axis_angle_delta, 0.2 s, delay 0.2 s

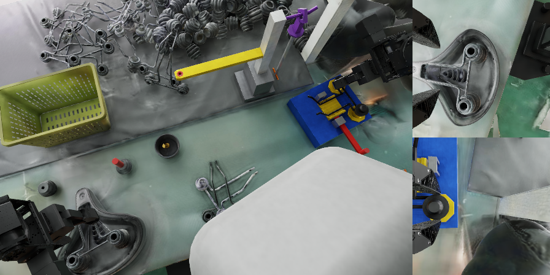R 435 -492 84, 26 4 -96, 17 -99 1, 41. L 220 356 179, -9 -6 -99, -32 95 -3, 66. Camera 152 58 894, 27 -9 -96, -30 -95 0

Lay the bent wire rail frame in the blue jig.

right position: 0.0 -0.2 0.0; rotation: -0.59 -0.03 -0.81 0.2; gripper: 0.0
left position: -0.4 0.8 -0.7; rotation: 0.31 -0.69 -0.65 4.9; gripper: 6.8
